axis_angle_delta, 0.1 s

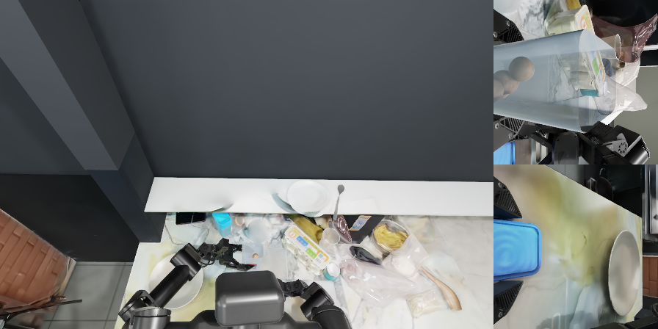R 231 -50 13, 0 82 -57, 100 1 1, 76. L 371 -48 101, 0 -93 -38, -100 0 0, 66. Camera -53 10 1303, 65 -2 -76, 0 -100 3

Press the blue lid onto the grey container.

right position: 0.0 0.0 0.0; rotation: 0.14 0.97 0.20 0.2; gripper: 3.5
left position: 0.0 0.0 0.0; rotation: 0.04 -0.99 -0.12 0.1; gripper: 2.5
